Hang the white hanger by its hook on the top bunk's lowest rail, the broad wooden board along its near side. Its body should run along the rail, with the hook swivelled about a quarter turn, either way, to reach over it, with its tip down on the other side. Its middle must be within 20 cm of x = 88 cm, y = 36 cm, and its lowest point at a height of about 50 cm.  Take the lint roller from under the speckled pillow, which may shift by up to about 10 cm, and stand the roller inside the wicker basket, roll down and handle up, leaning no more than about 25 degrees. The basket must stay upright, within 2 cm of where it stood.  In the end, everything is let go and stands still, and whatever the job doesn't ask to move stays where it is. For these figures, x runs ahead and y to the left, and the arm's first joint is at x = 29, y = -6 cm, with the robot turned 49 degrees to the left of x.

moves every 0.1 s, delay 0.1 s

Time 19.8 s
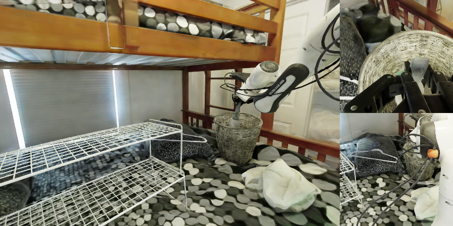C511 R600542500501558581599510492022e614473344

R496535534497496499490
R497535533497496499490
R498537531496496498490
R498538530496496498490
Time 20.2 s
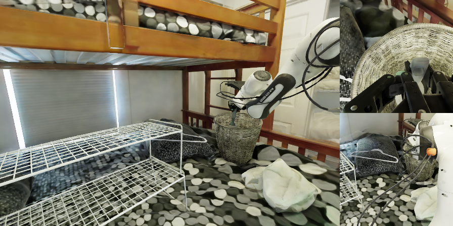C511 R598553508499562579600507495022e614480354

R499538528495496498490
R499539524497496499490
R500537520498497500490
R501533516
